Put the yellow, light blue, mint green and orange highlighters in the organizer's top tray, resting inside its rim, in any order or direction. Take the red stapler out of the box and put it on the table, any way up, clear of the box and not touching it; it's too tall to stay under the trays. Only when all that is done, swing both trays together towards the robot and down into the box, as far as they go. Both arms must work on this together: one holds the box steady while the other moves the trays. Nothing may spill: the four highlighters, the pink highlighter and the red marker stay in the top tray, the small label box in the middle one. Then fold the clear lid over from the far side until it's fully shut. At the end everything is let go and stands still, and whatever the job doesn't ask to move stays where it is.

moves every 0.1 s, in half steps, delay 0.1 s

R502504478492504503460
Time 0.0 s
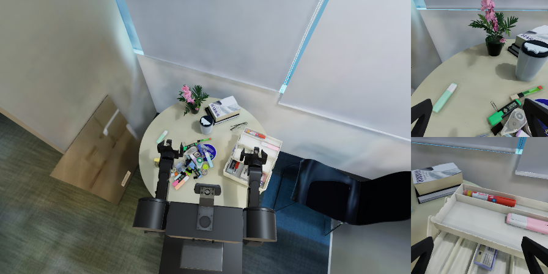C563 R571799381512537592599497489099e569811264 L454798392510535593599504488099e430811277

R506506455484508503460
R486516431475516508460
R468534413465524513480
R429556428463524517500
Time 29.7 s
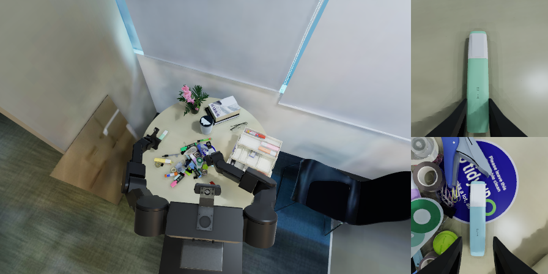C563 R511840381488593534593499537034e581785326 L423849419534577555585500447022e402785322

R501548514
R501542514
R501528512
R503516508
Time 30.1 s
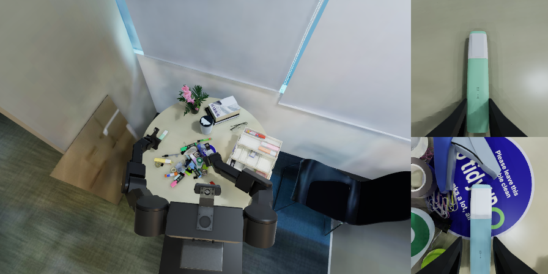C563 R510848383488594533593498537034e577787326 L423849419534577555585500447022e402785322

R505506506
R502502502
R502500502
hold
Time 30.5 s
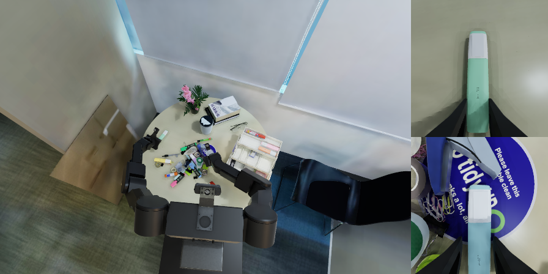C563 R510850383489594533593498537034e577787326 L423849419534577555585500447022e402785322

R502502502500500502492
R502502502500500502492
R504502502500502500491
R506502501
R506502501500500500475
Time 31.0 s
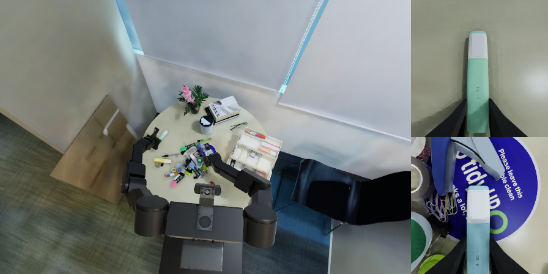C563 R509850383488594533593499538024e577787326 L423849419534577555585500447022e402785322

R504502502500500500476
R506482501500502500478
R504460500500500500478
R500426504502496500478
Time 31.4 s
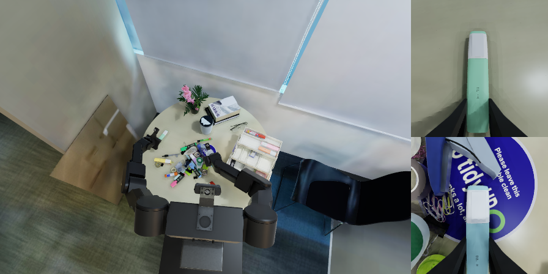C563 R510849383489594531593499536023e577787326 L423849419534577555585500447022e402785322

R503400512506492499490
R524378538516482497490e549452526
R539374549518474494490e561438527
R557376551517472492490
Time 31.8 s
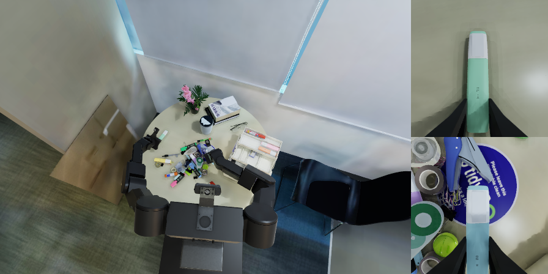C563 R512835384488595530590497543022e582781329 L423849419534577555585500447022e402785322

R563374557517470490490
R565372554517470490490
R567378550517470490490
R584396545517468490490
